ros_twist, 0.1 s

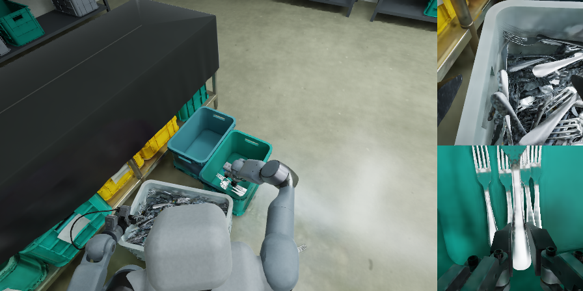R 610 -195 134, 21 2 -98, 77 -63 15, 16. L 413 337 361, 77 -20 -61, -26 -97 -1, 101. Camera -107 -56 1471, 62 -4 -79, -10 -99 -3

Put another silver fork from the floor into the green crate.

right_twist: {linear: {x: 0.034, y: -0.017, z: -0.058}, angular: {x: -0.07, y: 0.00, z: 0.06}}
right_gripper: {position: 0.000}
left_twist: {linear: {x: 0.000, y: 0.000, z: 0.000}, angular: {x: 0.00, y: 0.00, z: 0.00}}
left_gripper: {position: 0.101}
